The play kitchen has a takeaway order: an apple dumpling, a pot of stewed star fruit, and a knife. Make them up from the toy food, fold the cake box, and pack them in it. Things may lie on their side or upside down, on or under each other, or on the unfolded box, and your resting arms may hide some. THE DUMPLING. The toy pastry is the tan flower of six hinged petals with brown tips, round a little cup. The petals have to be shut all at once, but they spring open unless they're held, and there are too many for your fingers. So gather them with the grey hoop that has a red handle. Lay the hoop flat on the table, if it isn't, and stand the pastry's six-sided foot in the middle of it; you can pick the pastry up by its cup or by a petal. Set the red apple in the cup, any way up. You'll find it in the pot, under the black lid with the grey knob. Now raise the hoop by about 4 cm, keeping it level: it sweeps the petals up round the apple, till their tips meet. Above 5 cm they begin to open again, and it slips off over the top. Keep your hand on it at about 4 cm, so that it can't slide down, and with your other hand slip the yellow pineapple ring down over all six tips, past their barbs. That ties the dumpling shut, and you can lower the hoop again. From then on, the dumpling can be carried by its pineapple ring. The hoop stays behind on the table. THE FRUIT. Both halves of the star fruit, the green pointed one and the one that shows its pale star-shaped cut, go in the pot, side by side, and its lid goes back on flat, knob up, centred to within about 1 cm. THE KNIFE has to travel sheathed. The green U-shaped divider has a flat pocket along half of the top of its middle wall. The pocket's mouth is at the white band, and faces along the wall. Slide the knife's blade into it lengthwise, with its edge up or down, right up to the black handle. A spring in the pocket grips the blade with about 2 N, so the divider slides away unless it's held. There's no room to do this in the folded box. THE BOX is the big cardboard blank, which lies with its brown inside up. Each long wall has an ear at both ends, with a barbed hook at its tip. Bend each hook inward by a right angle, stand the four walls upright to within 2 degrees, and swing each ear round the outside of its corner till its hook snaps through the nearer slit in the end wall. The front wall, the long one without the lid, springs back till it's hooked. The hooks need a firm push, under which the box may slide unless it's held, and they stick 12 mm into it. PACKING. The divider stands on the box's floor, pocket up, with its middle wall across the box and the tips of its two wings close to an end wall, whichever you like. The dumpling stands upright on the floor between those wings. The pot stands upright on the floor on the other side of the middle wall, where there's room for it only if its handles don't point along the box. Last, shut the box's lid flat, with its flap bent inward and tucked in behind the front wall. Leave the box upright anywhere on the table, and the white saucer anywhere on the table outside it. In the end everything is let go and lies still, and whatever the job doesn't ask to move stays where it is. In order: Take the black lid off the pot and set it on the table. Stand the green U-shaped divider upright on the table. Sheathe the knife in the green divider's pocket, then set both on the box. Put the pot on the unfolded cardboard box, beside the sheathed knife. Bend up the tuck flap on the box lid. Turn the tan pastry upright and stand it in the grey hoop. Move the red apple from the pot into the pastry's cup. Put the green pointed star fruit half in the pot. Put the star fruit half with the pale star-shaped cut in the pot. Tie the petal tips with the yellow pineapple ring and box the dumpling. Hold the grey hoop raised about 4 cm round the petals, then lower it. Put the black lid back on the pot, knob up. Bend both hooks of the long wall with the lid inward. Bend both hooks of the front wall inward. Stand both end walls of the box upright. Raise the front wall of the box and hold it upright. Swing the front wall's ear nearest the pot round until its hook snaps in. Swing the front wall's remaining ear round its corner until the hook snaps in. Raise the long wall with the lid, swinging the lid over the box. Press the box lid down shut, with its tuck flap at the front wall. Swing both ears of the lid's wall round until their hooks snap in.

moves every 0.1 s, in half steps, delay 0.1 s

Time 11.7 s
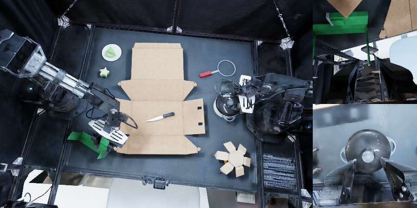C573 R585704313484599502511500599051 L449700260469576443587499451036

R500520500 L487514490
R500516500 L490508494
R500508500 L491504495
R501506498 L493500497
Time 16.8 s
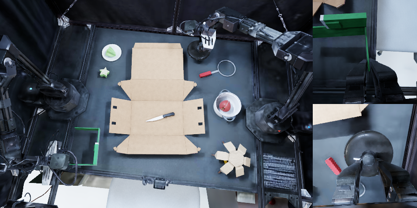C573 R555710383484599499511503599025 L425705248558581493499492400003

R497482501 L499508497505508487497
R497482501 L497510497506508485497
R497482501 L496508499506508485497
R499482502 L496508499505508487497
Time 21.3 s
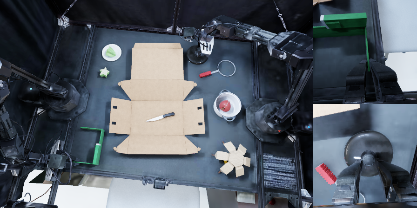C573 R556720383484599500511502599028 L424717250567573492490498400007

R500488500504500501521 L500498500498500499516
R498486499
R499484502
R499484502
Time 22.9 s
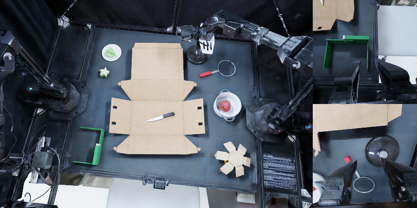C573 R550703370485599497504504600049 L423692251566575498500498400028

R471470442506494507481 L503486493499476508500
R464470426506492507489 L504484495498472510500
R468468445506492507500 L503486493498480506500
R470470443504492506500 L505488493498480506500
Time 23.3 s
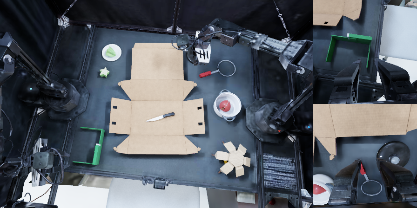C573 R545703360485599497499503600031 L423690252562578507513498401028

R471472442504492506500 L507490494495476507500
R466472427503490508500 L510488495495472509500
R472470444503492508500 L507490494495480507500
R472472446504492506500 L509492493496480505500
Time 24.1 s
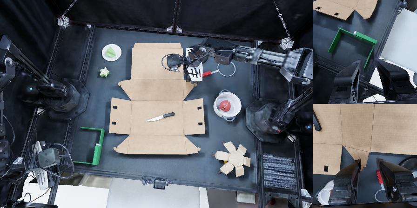C573 R536702340484599495490503599031 L425688252553583519538496408028

R471472442503492508500 L513496494493476506500
R464472426503490508500 L519496495493472508500
R470472443503492508500 L516496493494480504500
R472472446503492508500 L516498493494480504500
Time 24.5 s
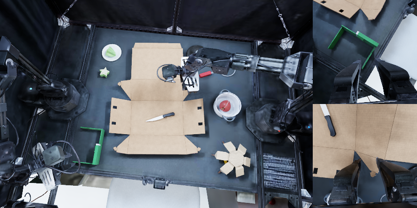C573 R531702329484599495485503599031 L427688253548585523550495414028

R467472442502492507500 L516498493493478506500
R459472428502490507500 L521496495491472507500
R466474444502490507500 L515496495493480506500
R470478445502492507500 L515498495494480504500
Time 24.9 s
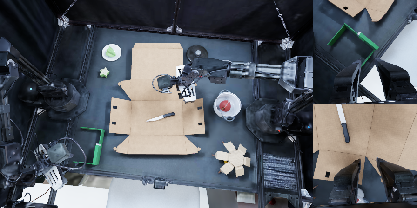C573 R527702319484599494480502598031 L430688253542587526561494421028

R465478441502492507500 L514498492493476506500
R457478428502490507500 L521498495491472507500
R468478445502492507500 L517496494493480506500
R474502458502492507500 L517496494493478506500
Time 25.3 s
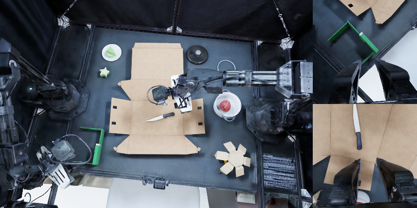C573 R521702307484598493474502597031 L432688253535589528572494431028

R473526464502494507500 L517496494491472507500
R476530469502496505500 L519496495492472505500
R486510471500496504500 L523496496491468507500
R492494486 L526498495490464509500
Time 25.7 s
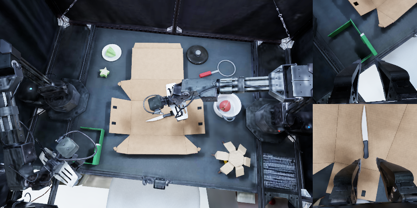C573 R518707303483598494472501596031 L434688254528591530581494442028

R496486494 L530496494487458510500
R497484497 L531496497487456510500
R498484499 L529498496487456510500
R497484497 L528502494487456510500
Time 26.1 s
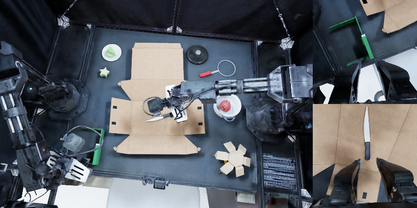C573 R518708302483598494472501596031 L438688254516594530593496463028

R499486497 L522512493488466508500
R497484497 L516518493492478505500
R497484497 L511520494492486503500
R497484497 L507520494495488502500
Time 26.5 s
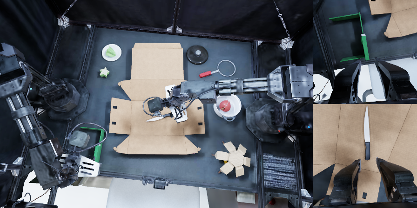C573 R518708302483598494472501596031 L442690254507596527598498481028

R499484497 L505520498497488503500
R499484497 L504520500497488503500
R497484497 L505518498497490503500
R499484497 L505518498497492501500
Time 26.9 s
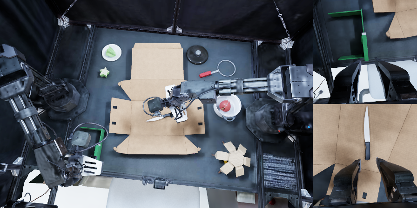C573 R518708302483598494472501596031 L442693253504597525599499487028

R499484497 L505510498497494501500
R499484497 L504506500
R499484497 L504504500
R499484497 L502502501
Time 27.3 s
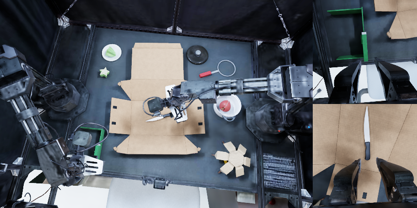C573 R518708302483598494472501596031 L442695253504597524599499489028

R497484497
R498486499 L503502499
R499486497
R498486499
R496486499 L503500499
R496486499 L504500500
R496484499 L503502499
R496484499 L503502499
R496484499 L503502499
R496488499
R496492499
R498492499
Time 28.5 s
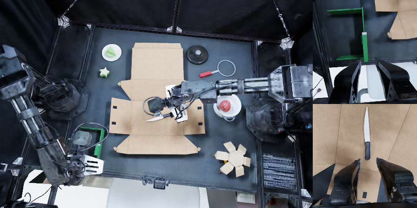C573 R518707302482598494472501596031 L442695253503597524599499490029

R497492497
R496490499
R496490499
R498492499
R497492497
R498492499
R496490499
R496490499
R499492497
R501518498 L499528502
R503546499 L495558507
R504560500 L492570510502498501500
R504558500 L493560512
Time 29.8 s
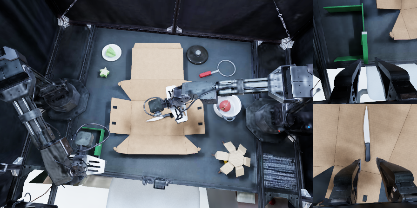C573 R518711302480598494472501596031 L442700253503597523600499491029

R506554500 L494550510
R506544500 L494538510
R506538502 L495530509
R504530500 L495524509
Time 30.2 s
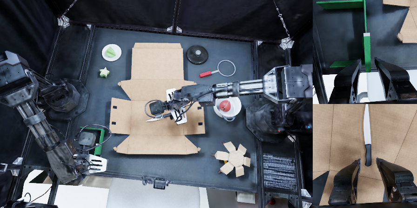C573 R519718302480598494473501596031 L442708254503597523600499491029

R504526501 L496518509
R504518501 L495512507
R504514501 L498508506
R504510501501498498469 L496504505502500501471
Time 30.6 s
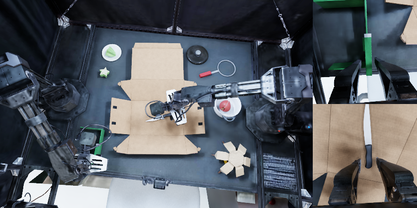C573 R519720302480598494473501596031 L442711254503597523600499491029

R504510500501498498469 L495504507502500501471
R504510501501498498483 L496502505502500501484
R503512503 L498504506502500501488
R506514502 L498504506502500501488
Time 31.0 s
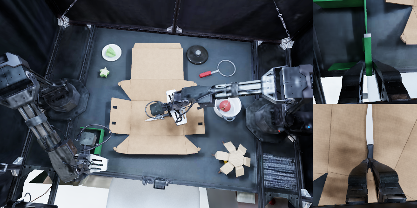C573 R519720302479598494472501596000 L442711254503597523600499491011

R502514505 L495504507502500501488
R505514504 L496502505
R505514504 L496504505
R505514504 L498502506
R503512503 L498504506
R503468503 L497460507503502499490
R506426502 L498414506
R500386504514504501500 L500384500497518490490
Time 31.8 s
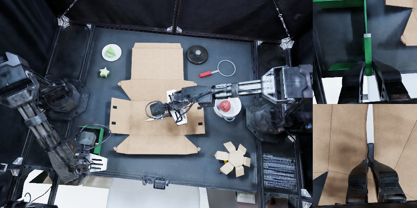C573 R520719302482598493472501596000 L441708255502597525600500492012

R491364507526508506500 L501376496493532484490
R490360503531508508500 L498380495490540481490
R493362502532508506500 L498380495491542479490
R494362504534510507500 L501384496491540479490
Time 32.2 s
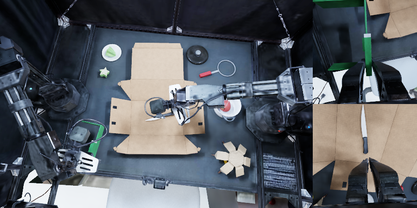C573 R520696303482598510478486596000 L442686256516597520595490472012

R493358506533510509500 L503384497491540479490
R499360504535510509500 L513396505488540480490
R504360506536512507500 L521408512488542480490
R526384510534512507500 L534432524487538484490
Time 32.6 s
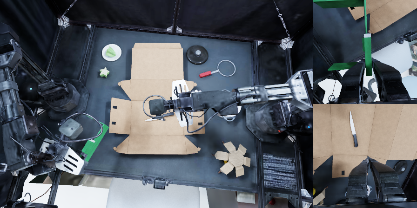C573 R520677303481594528483469593000 L443671257528595511586480452012

R545408511534512507500 L546452531486532486490
R550432511529510507500 L545470533487524489490
R561458513526510504500 L549486540489522489490
R576480514525510501500 L550496543488524491490
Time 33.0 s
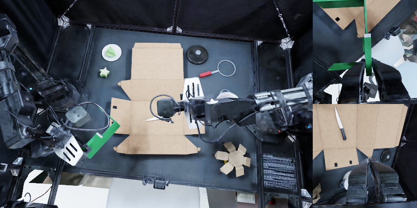C573 R527662304481587546490452587000 L450662262537593497573469439012

R582490517523510500500 L555500545488524493490
R582494517523508500500 L557500546488524493490
R582496517526508499500 L555500545486524492490
R582498515526508499500 L555500545486524492490
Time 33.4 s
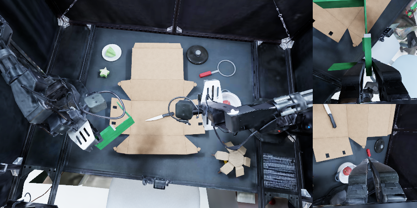C573 R541661306484580558495441581000 L459662270540590484561461430012

R566522513523508500500 L559500547485526494490
R551544511520506499500 L563500548485526494490
R537550510516504498500 L555500541486522492490
R519530507511502500500 L555502541485522494490
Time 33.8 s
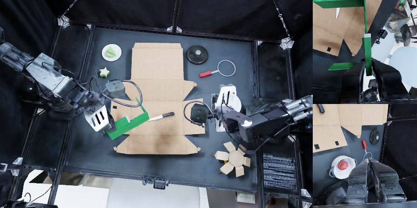C573 R553665308487573567498432574000 L470661279540587471546453425012

R506512507508502501500 L559504542485526494490
R499502504 L557504541486522497490
R497500503 L561494541483520493490
L562492539483526493490
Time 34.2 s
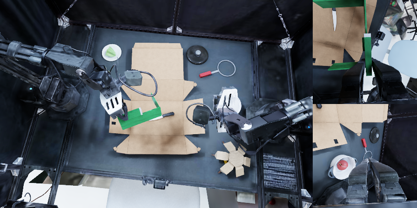C573 R555668308487572569499431572000 L479662287537583459532447422011

R497500503 L560490538484522492490
R499500504 L561490541483522493490
L565488542484526492490
L559490540486524492490
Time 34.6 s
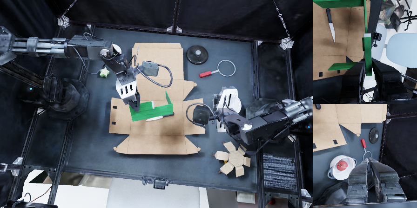C573 R555667309487571569499430571000 L489662295532579447518440422012

L559488542484524492490
L558488540484524492490
L554488538487522490490
L540488524490516492490
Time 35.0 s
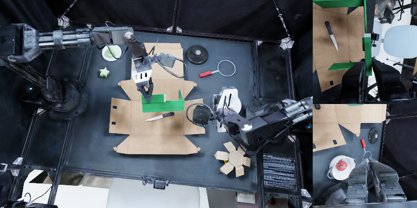C573 R555667309487570570499430571000 L500663304525573436504433426012

L527500513492512493490
L521508506494510493490
L519512507494508493490
L517506507496506494490
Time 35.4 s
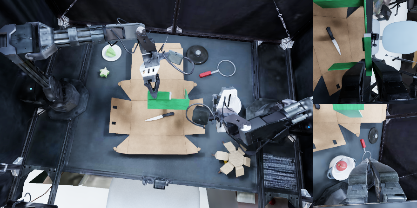C573 R555668309487570570499429571000 L503665306522571433499431427012

L515504506496506494490
L514502503496506494490
L512502502496504494490
L514500503497504492490
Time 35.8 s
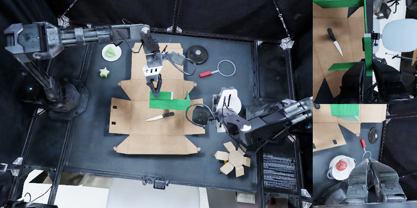C573 R555668309487570570499429571000 L504668308520569431497430429012

L514500503497504492490
L512496502498504493490
L508492501498502495490
L506488500498500495490
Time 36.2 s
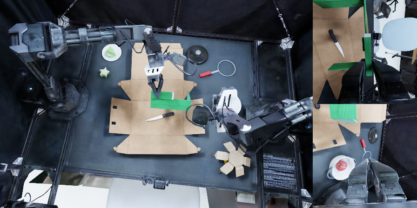C573 R555668309487570570499429571000 L505670308519569430495429429012

L507486498498500495490
L505486498498500495490
L505488498498500495490
L505488498498500493490
L505486498498502493490
L505486498498502493490
L505486498498500493490
L505488498
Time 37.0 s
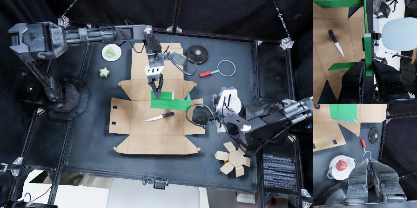C573 R555668309487570570499429571000 L505670309519568430495429430012

L505488498
L505486498
L503488497
L503488497
L505486498
L505488498
L505486498
L505486498
L503488497
L505488498
L503486497
L505486498
L503486497
L505488498
R485516501490496498530 L476486501
R470534499479492498530 L445484504
R463538501475490499521 L432478504
R461542500473490498500 L426476503
R458542497473490498500 L421478504
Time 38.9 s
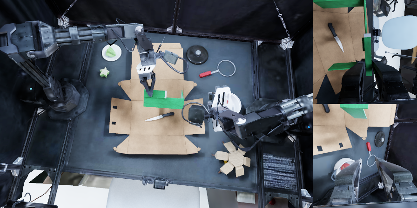C573 R551673309485578561495437578029 L497670310520568430495429430012

R460540497474492501500 L426482502
R457536496471492502500 L424484503
R455538495470490501500 L419484503
R458536497472490500500 L428486504
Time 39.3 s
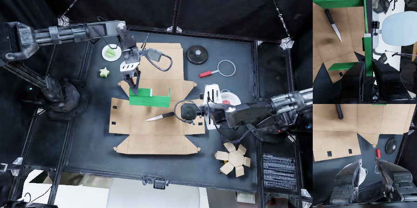C573 R545681308483587547489451586029 L484668311520568430494429430012

R457536496471490502500 L426486503
R453536495471490502500 L422490502
R455534495473492503500 L428490504
R453538495471492502500 L426490503
